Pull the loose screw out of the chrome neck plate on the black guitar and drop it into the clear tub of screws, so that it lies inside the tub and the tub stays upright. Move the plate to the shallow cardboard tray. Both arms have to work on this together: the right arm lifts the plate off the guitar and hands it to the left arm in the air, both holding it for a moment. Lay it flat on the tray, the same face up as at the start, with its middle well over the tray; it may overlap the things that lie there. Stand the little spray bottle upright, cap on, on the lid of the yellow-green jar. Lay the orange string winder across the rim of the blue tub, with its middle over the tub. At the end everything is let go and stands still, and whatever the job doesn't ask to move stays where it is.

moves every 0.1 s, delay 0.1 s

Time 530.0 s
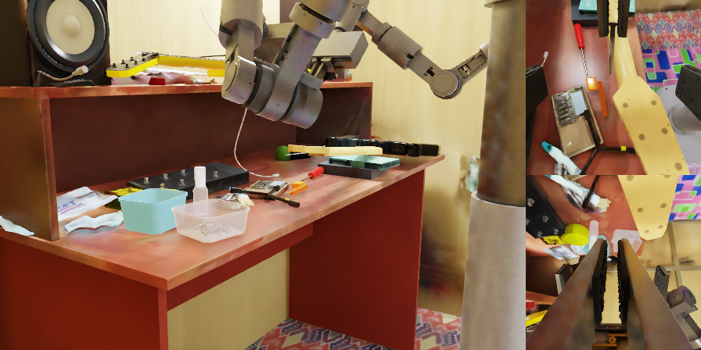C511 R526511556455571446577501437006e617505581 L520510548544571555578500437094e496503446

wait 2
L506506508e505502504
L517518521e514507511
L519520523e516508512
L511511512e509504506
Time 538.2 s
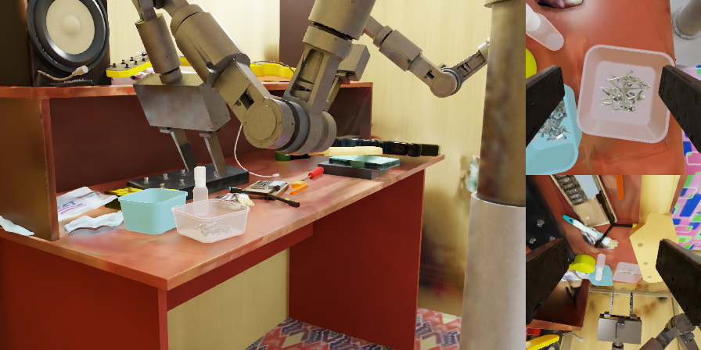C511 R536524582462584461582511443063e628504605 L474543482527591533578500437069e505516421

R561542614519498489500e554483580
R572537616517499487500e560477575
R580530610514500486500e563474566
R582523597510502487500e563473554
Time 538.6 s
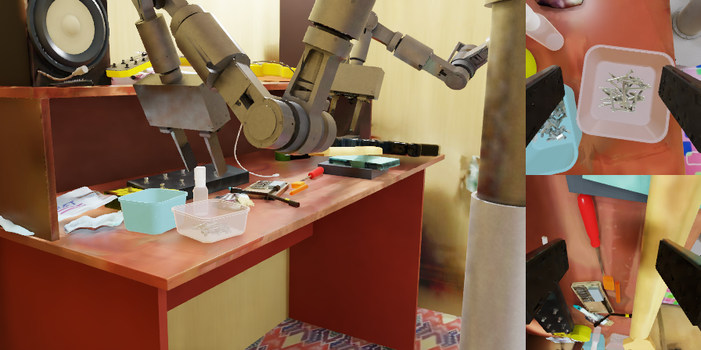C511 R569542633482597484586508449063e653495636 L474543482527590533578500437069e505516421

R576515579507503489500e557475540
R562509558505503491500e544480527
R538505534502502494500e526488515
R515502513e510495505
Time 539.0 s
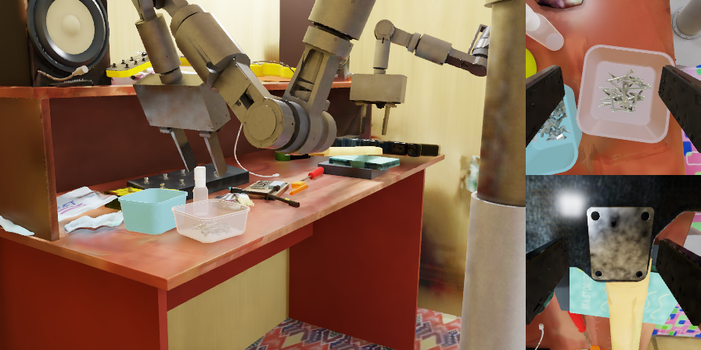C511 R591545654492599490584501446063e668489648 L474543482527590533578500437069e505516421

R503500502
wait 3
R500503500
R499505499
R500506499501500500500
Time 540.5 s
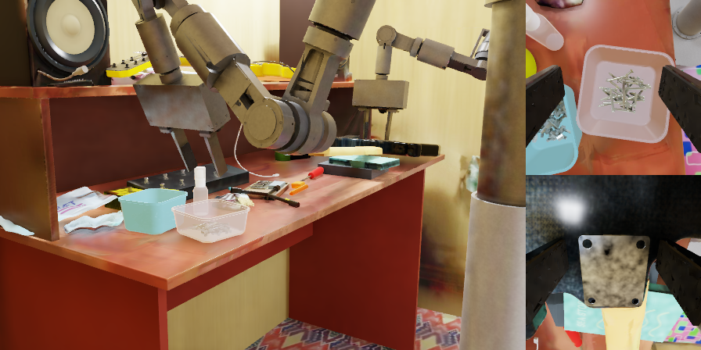C511 R590550654492599492585502447063e669493645 L474543482527590533578500437069e505516421

R500503498
R500503499
R500502500
R500502500
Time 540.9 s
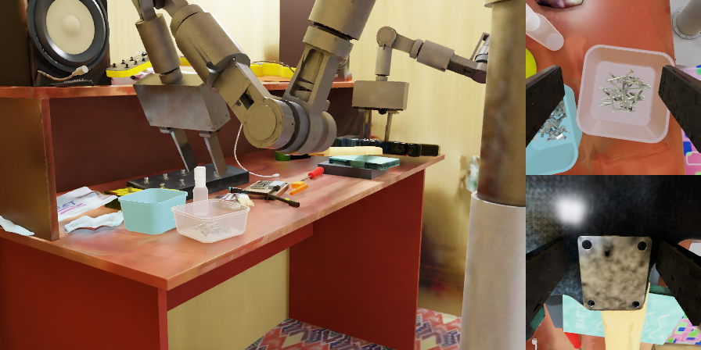C511 R590550654492599492585502447063e668495643 L474543482527590533578500437069e505516421

R500503500
R500503500e497507494
R500500500
hold
R501500500
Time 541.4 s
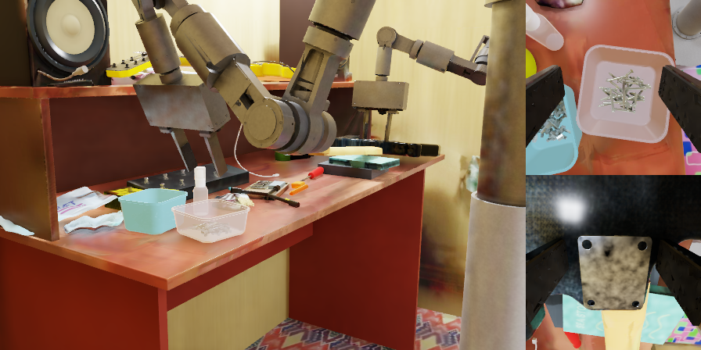C511 R590550654492599492585503447063e667496642 L474543482527590533578500437069e505516421

R500499500
R501499501
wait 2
R500501500
R500501500500500500460
R500500500500500500460
R501501499500500500460
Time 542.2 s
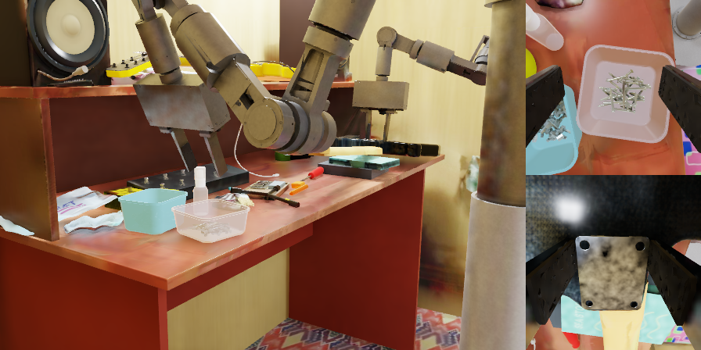C511 R591550654492599492585502447050e667496642 L474543482527590533578500437069e505516421

R501501499500500500460
R500500500500500500460
R500484500
R500469501
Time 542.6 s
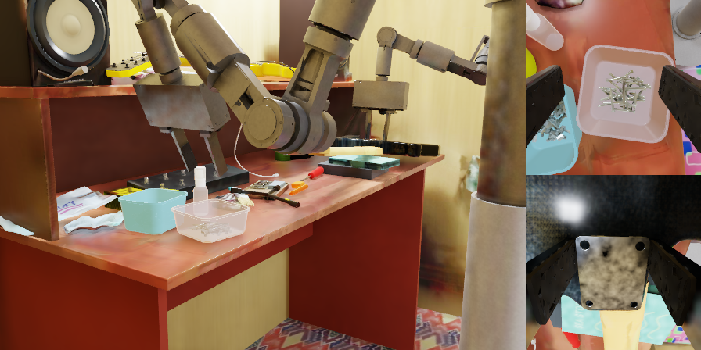C511 R591549653493599491585501447050e667495643 L474543482527590533578500437069e505516421

R499464501
R500466501
R500481501
R500494501e496502497
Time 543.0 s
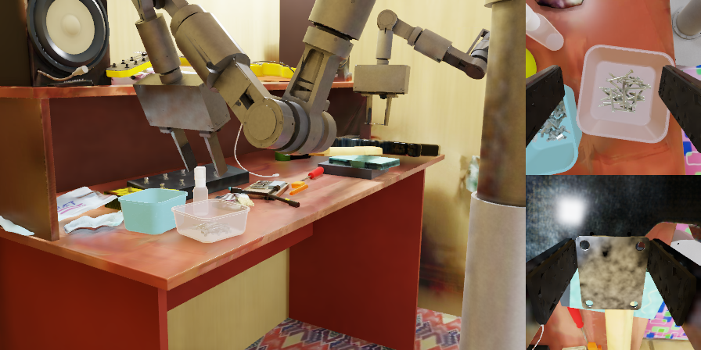C511 R591536654492599492585502447050e664491645 L474543482527590533578500437069e505516421

Re497504496
hold
hold
hold
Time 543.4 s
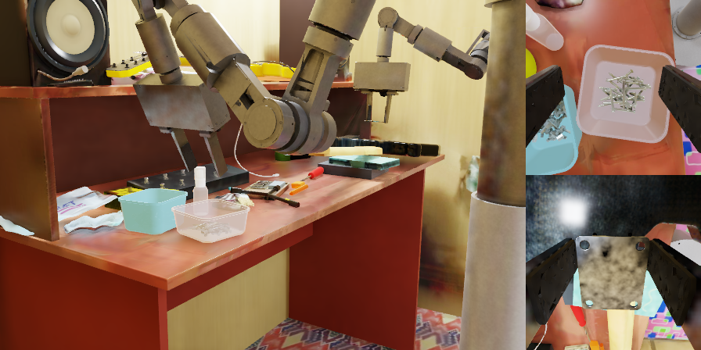C511 R591536654492599492585502447050e662492644 L474543482527590533578500437069e505516421

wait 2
R493500494e494501498
R474500479498501502490e480504491
R451498458497502504490e463506482
R432496436495503505490e448507473
R422491417494503506490e438506463
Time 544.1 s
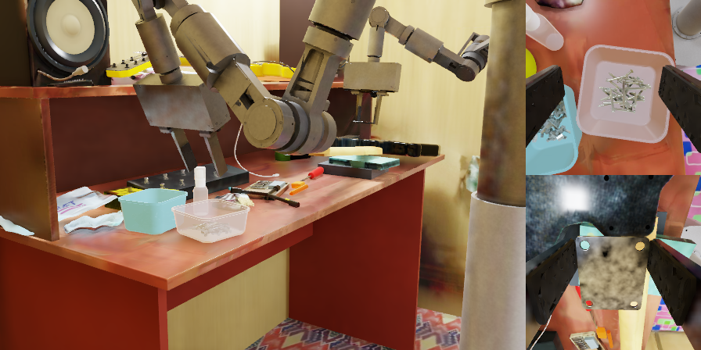C511 R573535638487598488583504444050e649493636 L474543482527590533578500437069e505516421

R419486402493503506490e434504453
R424481392492502506490e435501446
R433477387492502506490e440498442
R446475391492502505490e449495443
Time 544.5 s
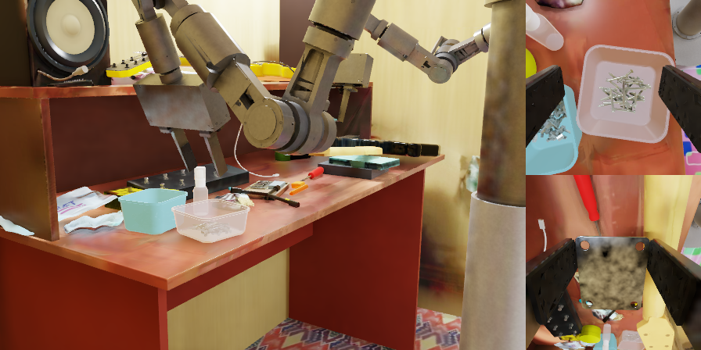C511 R541528595478595478579504439050e624494617 L474543482527590533578500437069e505516421

R460475403493501503490e459493448
R473479424494501502490e470493458
R485487454496500502490e484496474
R495495481e494499490
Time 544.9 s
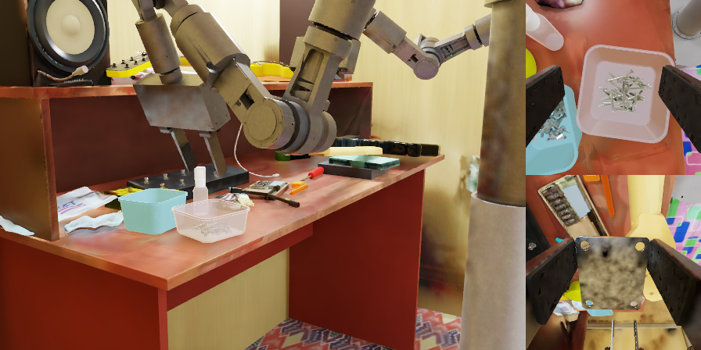C511 R529520562474592470578502438050e611492601 L474543482527590533578500437069e505516421

R499499497
hold
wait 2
L500498506501500501500e499499501
L500492521502500501500e494496505
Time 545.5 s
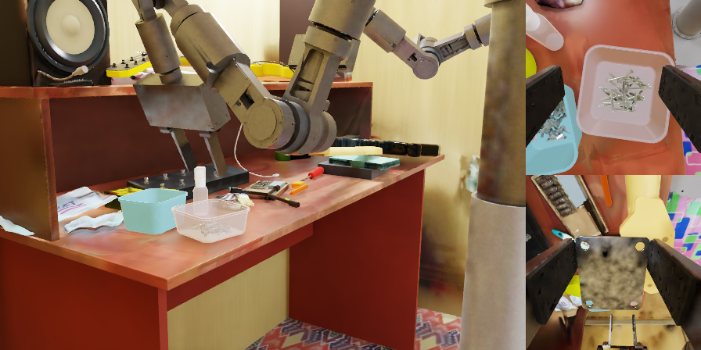C511 R528520562474592470578502438050e610492599 L475543483527591533578500437069e503515422

L502484541504500501500e488491512
L507476559506500501500e483486517
L514469571507500501500e479482521
L523464577508501500500e477478524
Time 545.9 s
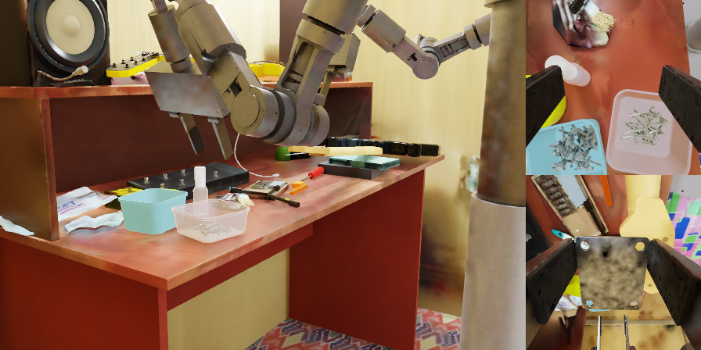C511 R528520562474592470578502437050e610492599 L480532510525587542578507438069e497509429

L534462578508501498500e476474527
L543463575507501497500e477472527
L550465567505502496500e478469528
L554469556503502495500e479468527
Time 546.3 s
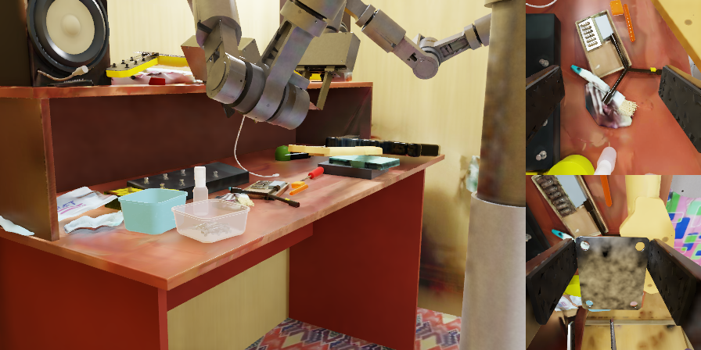C511 R528520562474592470578502437050e610492599 L499517540531582549578507438069e488498440

L554476545502501495500e482470524
L550482534501501495500e486473520
L542488524499501496500e489476517
L532492516499500497500e492481513
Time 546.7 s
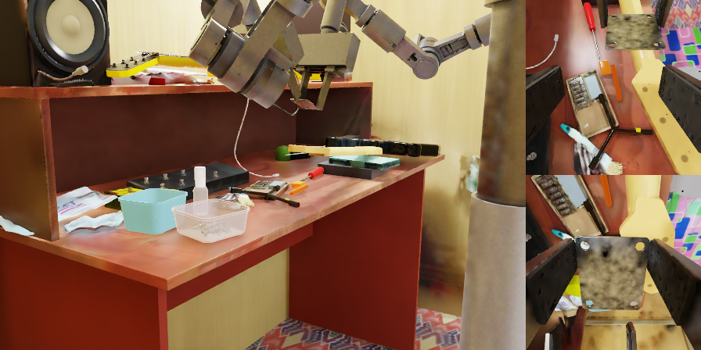C511 R528520562474592470578502437050e610492599 L517511553537579549578502438069e483489447

L519496509e496489507
L507499503e498496503
hold
hold
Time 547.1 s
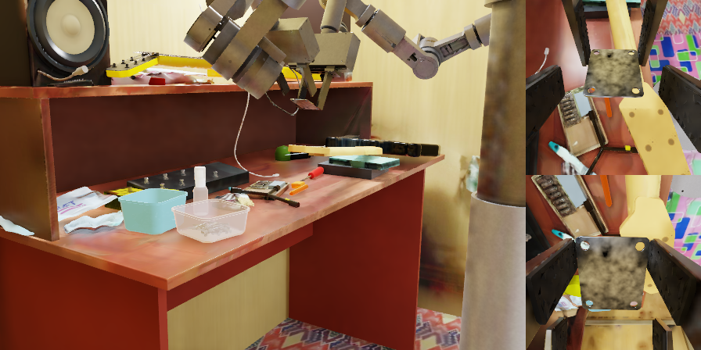C511 R528520562474592470578502437050e610492599 L522510555538579549578501438069e481486450

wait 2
L502505502500500499500e502502501
L507516507e507509503
L508518509500501499500e509510504
L505510505e505506502
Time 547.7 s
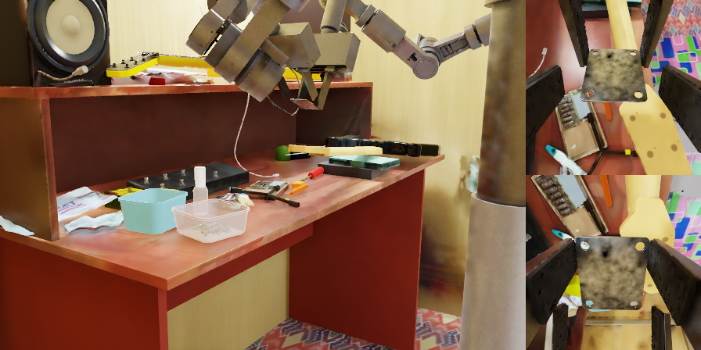C511 R528520562474592470578502437050e610492599 L525515557539578548578500437069e483487450

L501502501
hold
hold
hold
L500500500500500500460
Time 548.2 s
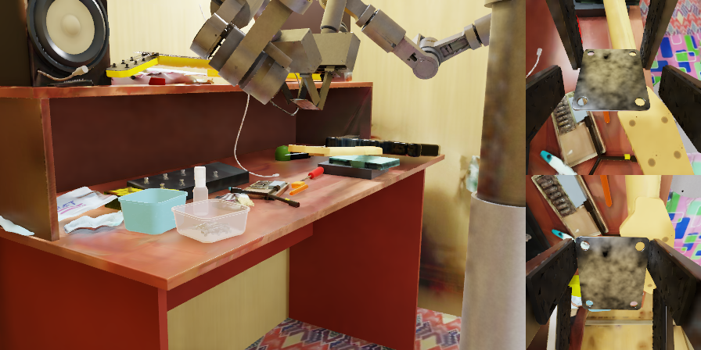C511 R528520562474592470578502438050e610492599 L525515557539578548578499437060e483488451

L500500500500500500460
L500500500500500500460
L500500500500500500460
L500500500500500500460
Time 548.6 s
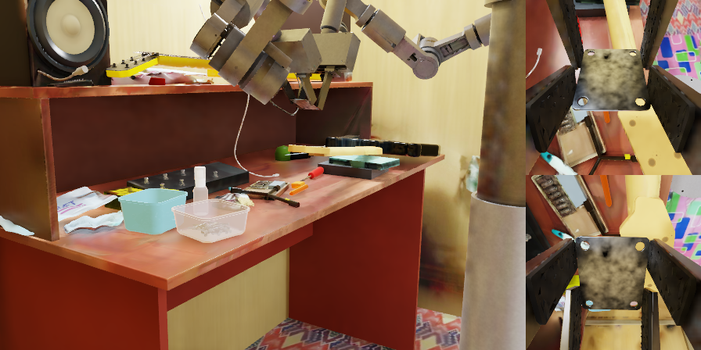C511 R528520562474592470578502438050e610492599 L525515557539578548578499437050e483488451

L500500500500500500460
hold
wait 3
R500500500500500500516
R500500500500500500516
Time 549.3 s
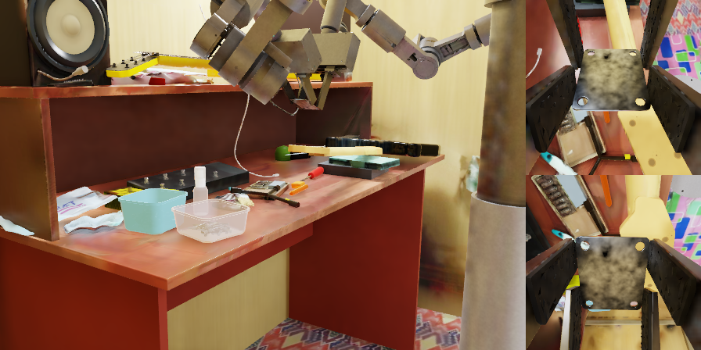C511 R528520562474592470578502437054e610492599 L525515557539578548578499437050e483488451

R500500500500500500511
hold
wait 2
R508491509
R516482519
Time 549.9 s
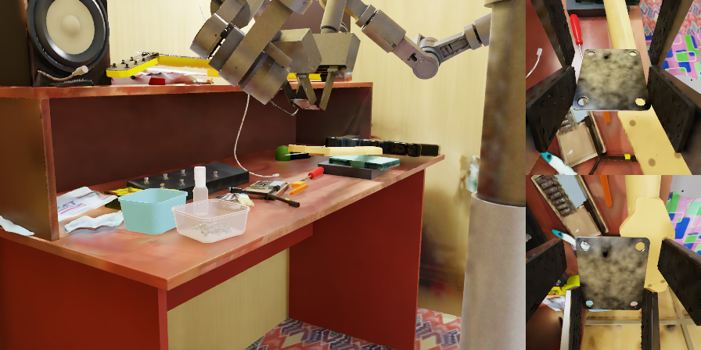C511 R531517565474592470578501437066e611491602 L525515557539578548578499437050e483488451

R522474529
R526469534e504494516
R528467536e503493515
R528468534
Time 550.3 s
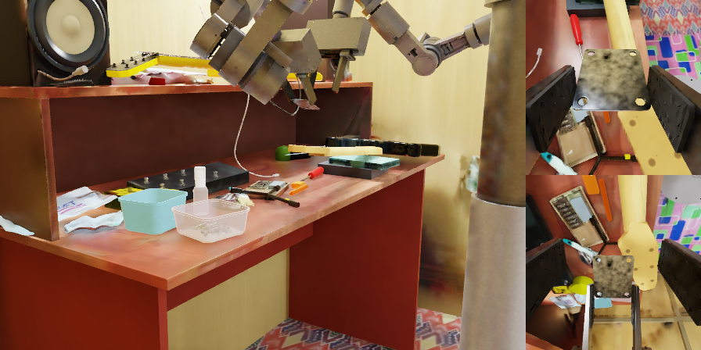C511 R540506576475592470578501437066e613489608 L525515557539578548578499437050e483488451

R527468535
R527468536
R522473530
R518479523e501489512
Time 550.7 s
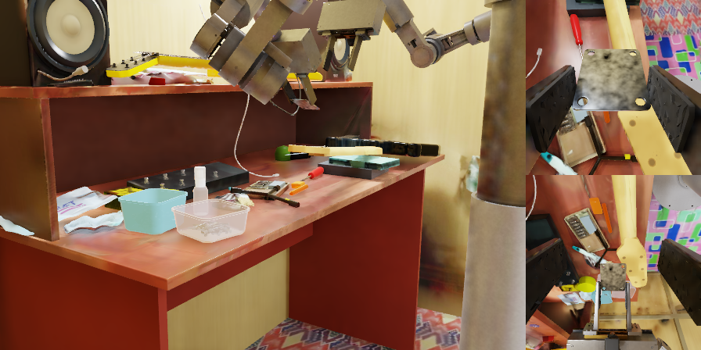C511 R552493591474592470578501437066e614484616 L525515557539578548578499437050e483488451

R509489511e499495504
R502497503
hold
hold
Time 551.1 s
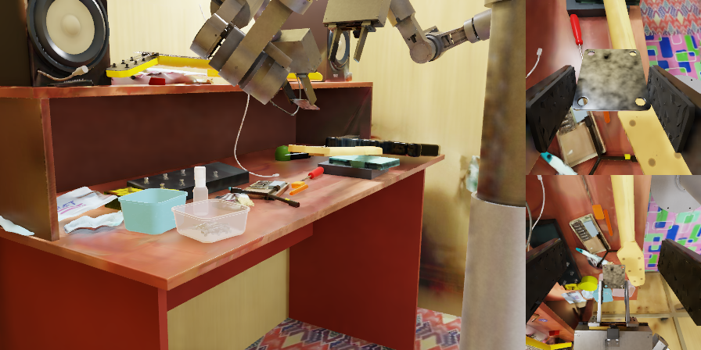C511 R554490593474592470578501437066e615482618 L524515558540578548577500437050e485491450

L497501502502500499490e503505498
L490506508505498497490e512518494
L480515513508495494490e524534489
L470528513510492492490e536546483
L461544505510489492490e546552478
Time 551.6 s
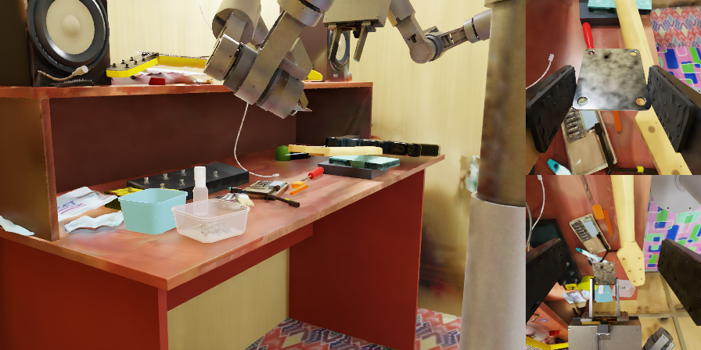C511 R554490593474592470578501437066e615482618 L516521562541569559581501442050e494501446

L456560492509487493490e553552474
L458571479506486494490e556546472
L466574469502486496490e552537474
L477565467500489497490e543526479
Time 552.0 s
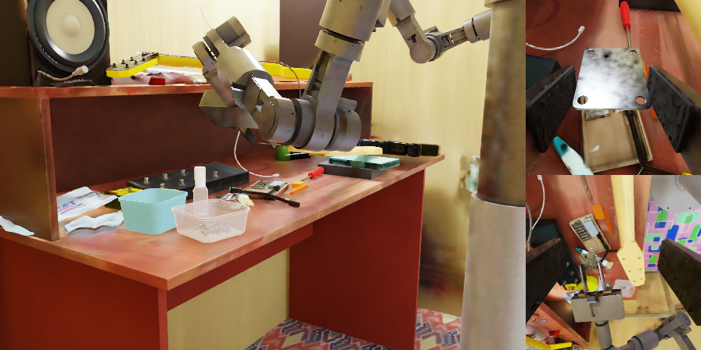C511 R554490593474592470578501437066e615482618 L498549555533560573591500459050e512518436

L489542476499494498490e527515488
L497516491e510505496
L500503499
hold
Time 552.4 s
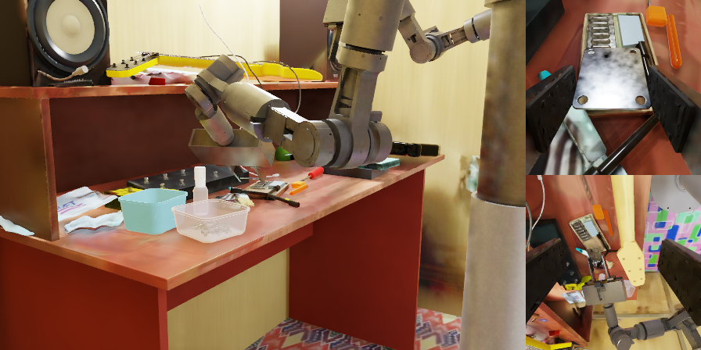C511 R554490593474592470578501437066e615482618 L494560549530561574593498464050e521524432

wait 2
L501505502
L501511504
L502513505
L502507504
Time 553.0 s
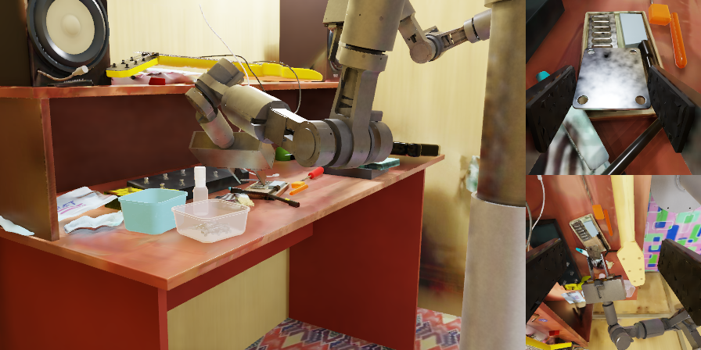C511 R554490593474592470578501437066e615482618 L495563550530560574593498464050e522524433

L502508504
L502512504
L502511504
L501505502500499500514
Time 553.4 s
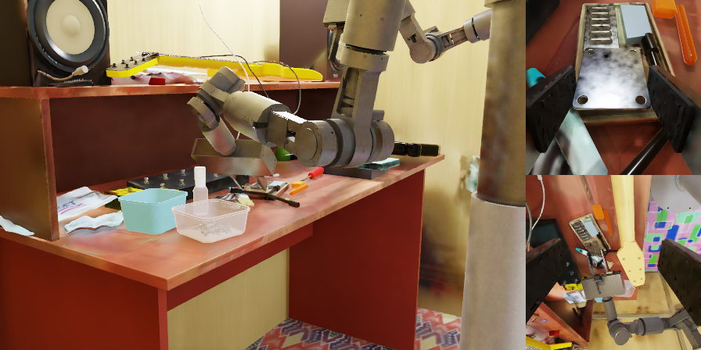C511 R554490593474592470578501437066e615482618 L496566552530560574593498464052e523524433

L500501501500499500508
hold
hold
hold
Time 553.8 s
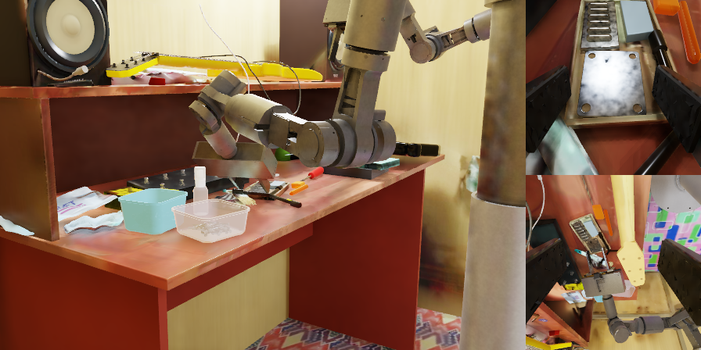C511 R554490593474592470578501437066e615482618 L496567552529560574593498464059e523524434

hold
hold
L499486496
L497471492
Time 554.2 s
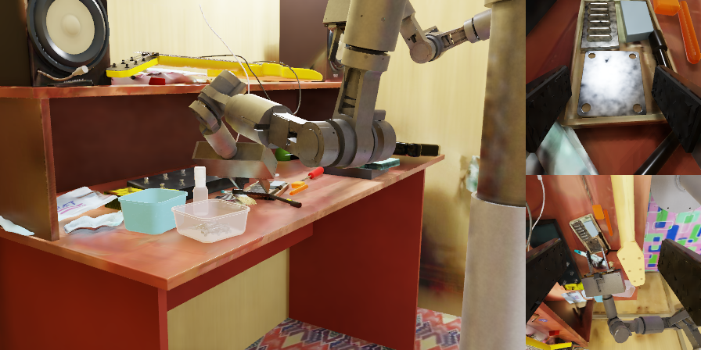C511 R554490593474592470578501437066e615482618 L496565552529560574594498465058e522523434

L503460503500504500500
L510455515500507501500
L515452520500507502500
L520453521500508502500
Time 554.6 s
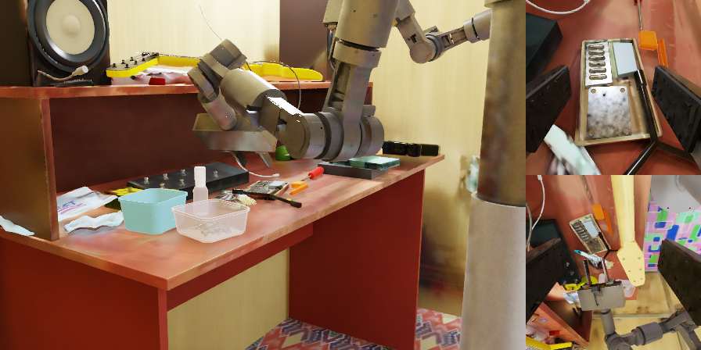C511 R554490593474592470578501437066e615482618 L500547556534561572591498458058e517520438

L509453505500506502506
L496452489500503501506
L491462483
L489472483
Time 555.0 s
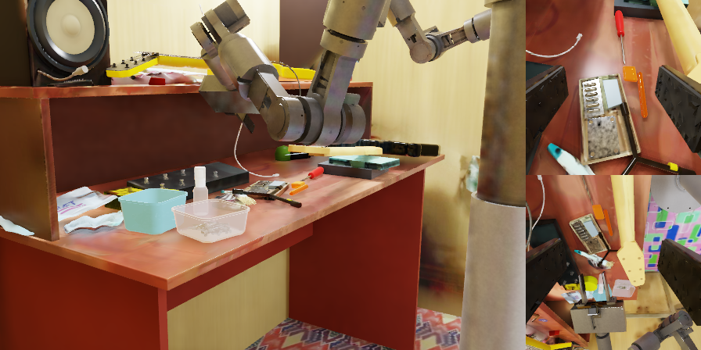C511 R554490593474592470578501437066e615482618 L501527554538561570588500452064e511515443

L493486490
L497496497
hold
hold
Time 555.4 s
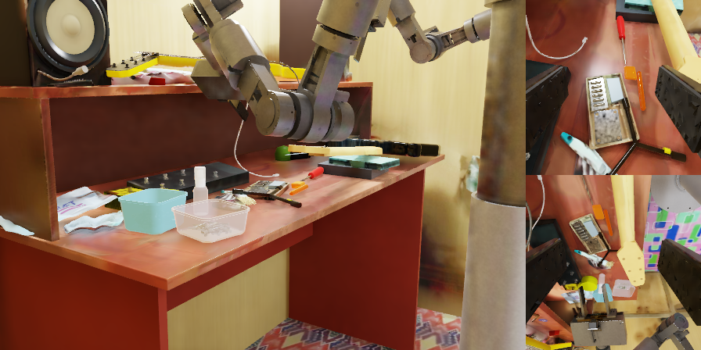C511 R554490593474592470578501437066e615482618 L498524552537561570588500453064e508514442

hold
R499501499e499500499
R497503498501498500500e499500498
R495505497501495501500e498501498
R492508495501493501500e498502497
R489510494502491502500e498502495
R488513493502489502500e497503494
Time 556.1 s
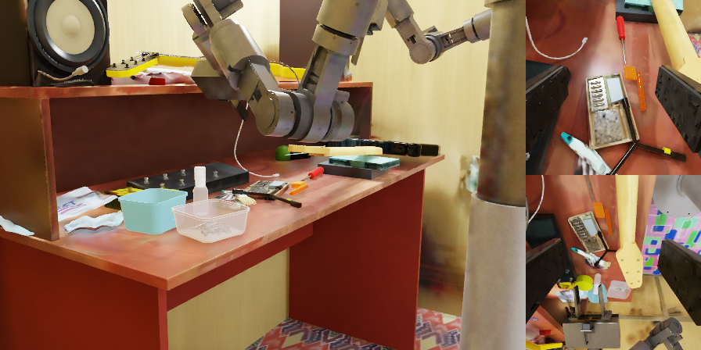C511 R550493592475592470584505445066e614483617 L499524552537561570588500453064e508514442

R486516492503487503500e497503493
R484518491503486503500e497504492
R484520490503485503500e497504491
R483523489504483504500e497504491
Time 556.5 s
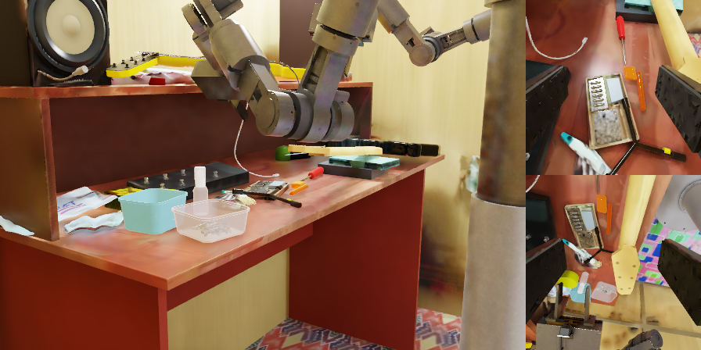C511 R543502588478592469594512468066e613485613 L499524552537561570588500453064e508514442

R483526489504482504500e497505490
R483528489504481504500e496505489
R483529489505481504500e496504489
R484531490506481504500e496504489
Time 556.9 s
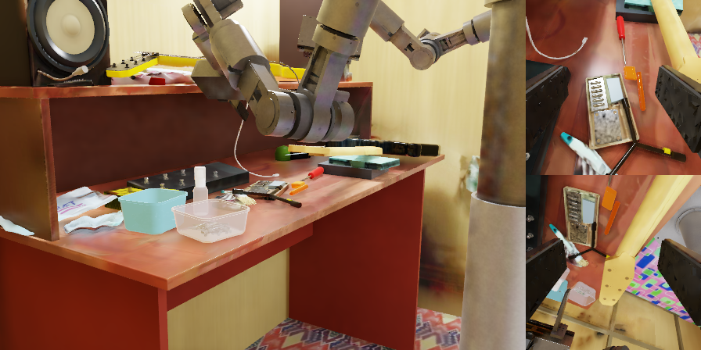C511 R536512584481593470598519494066e612487610 L499524552537561570588500453064e508514442

R484532490506480504500e496504489
R486534491506479504500e496504488
R487534491506479504500e497505488
R489535492506480503500e497504488
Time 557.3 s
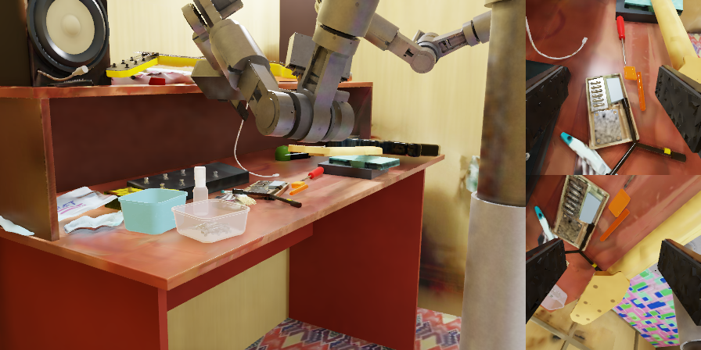C511 R529528580484595473592524531066e610489604 L499524552537561570588500453064e508514442

R490534493506480503500e497504489
R491534495506480503500e498504489
R493533496506480503500e498504490
R494531496506481503500e498504490
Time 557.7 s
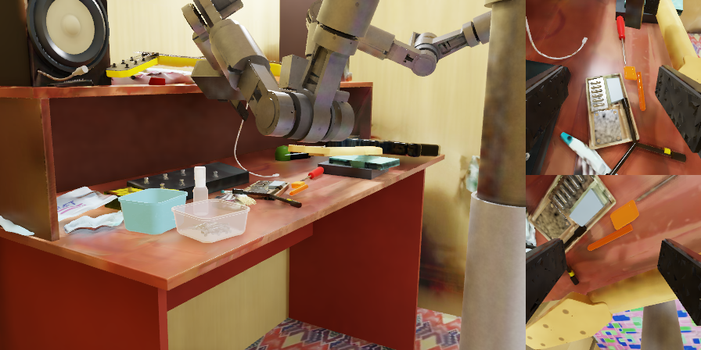C511 R526541578487597477579524556066e609490601 L499524552537561570588500453064e508514442

R495529497505483502500e498504490
R497526498505484502500e498503491
R498523498505486502500e499503493
R498521499504487501500e498502493
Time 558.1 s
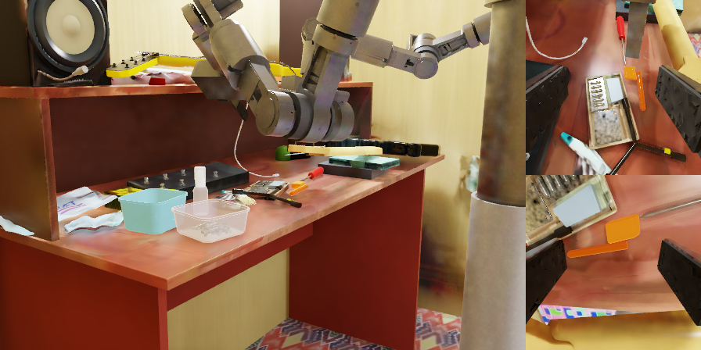C511 R524553578489598483560520577066e608492597 L499524552537561570588500453064e508514442

R498518499504489501500e498501494
R499514500503492501500e499501495
R500510500502494500500e499501496
R500506500501497500500e499500498
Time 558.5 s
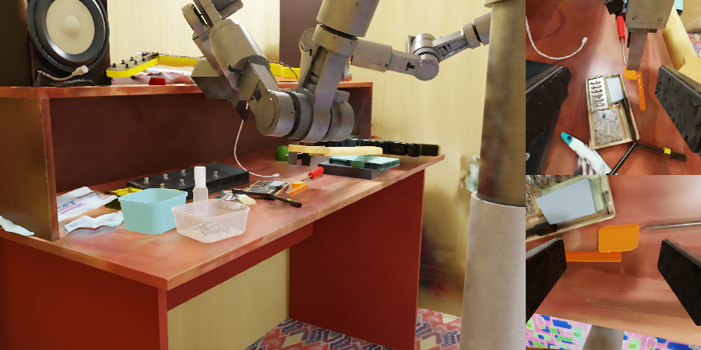C511 R524558578490598485551518584066e608493595 L499524552537561570588500453064e508514442

Re499500499
hold
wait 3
R501503499501502499500
R502506498502504498500
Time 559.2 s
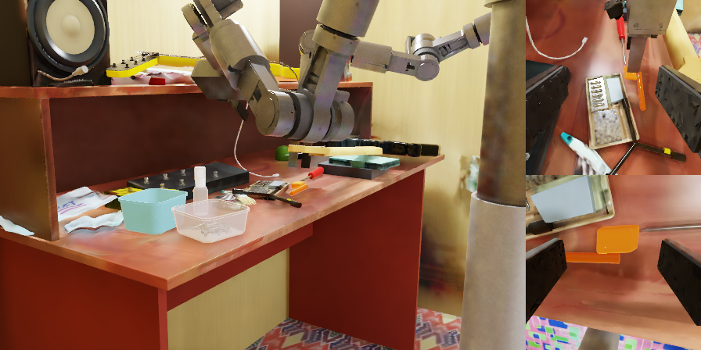C511 R524559578490599486551517584066e608493594 L499524552537561570588500453064e508514442

R502507498502504499500
R502508498502504499500
R502509498502505498500
R501508497502505499500
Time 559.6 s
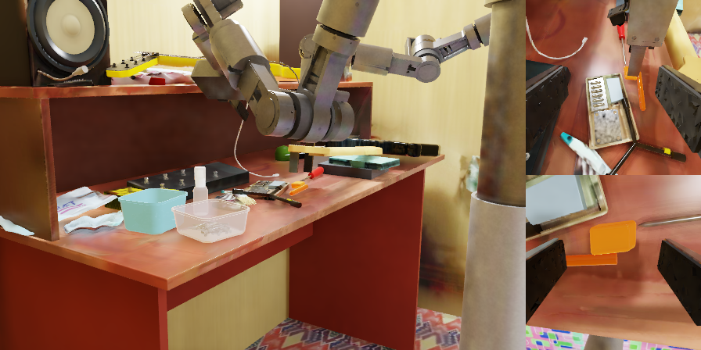C511 R525563577492599490558513580066e608494592 L499524552537561570588500453064e508514442

R501507498501503499500
R501508499
R499508499e501504492
R499507499e501504491
